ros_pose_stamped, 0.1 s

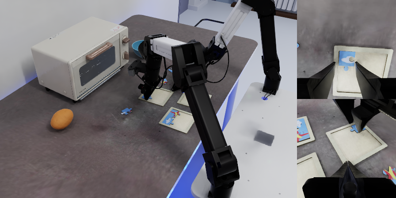R 343 -77 14, 36 73 -58, 90 -44 0, 0. L 410 15 19, 13 2 -99, 14 -99 0, 38. Camera -95 876 758, 40 -69 -61, -86 -51 0
right_pose: {position: {x: 0.3430, y: -0.0774, z: 0.0144}, orientation: {x: -0.753, y: -0.471, z: -0.391, w: 0.243}}
right_gripper: {position: 0.0000}
left_pose: {position: {x: 0.4097, y: 0.0152, z: 0.0191}, orientation: {x: -0.995, y: -0.070, z: -0.065, w: 0.005}}
left_gripper: {position: 0.0382}

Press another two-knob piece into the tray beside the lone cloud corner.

right_pose: {position: {x: 0.3439, y: -0.0773, z: 0.0143}, orientation: {x: -0.758, y: -0.463, z: -0.390, w: 0.243}}
left_pose: {position: {x: 0.4094, y: 0.0153, z: 0.0349}, orientation: {x: -0.995, y: -0.071, z: -0.074, w: 0.005}}
left_gripper: {position: 0.0462}
